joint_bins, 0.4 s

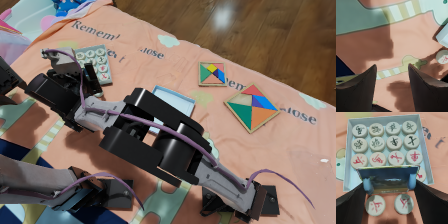R joints 66 137 96 11 45 26, 349 295 91, 90 27 -35, 26 -96 -6, 70. L joints 43 99 78 -51 -2 -5, 259 446 140, 21 23 -95, 75 -67 0, 47. Camera 49 -11 601, 35 3 -94, 4 -100 -2

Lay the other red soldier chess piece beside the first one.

128 128 127 128 129 128 254 128 128 128 128 128 128 136
